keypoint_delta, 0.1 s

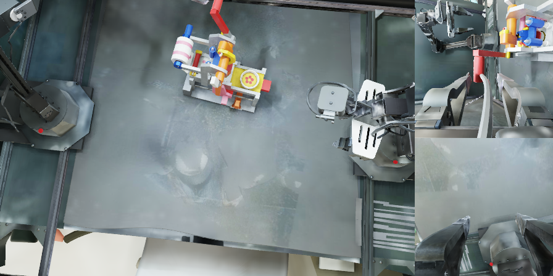R 295 691 146, -19 98 0, 27 5 96, 57. L 4 638 443, 81 32 -49, -33 94 6, 37. Camera 919, 1 98 19, 100 -1 0

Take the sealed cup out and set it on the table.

R482507522487494492518505489 L480487490491515502494508490
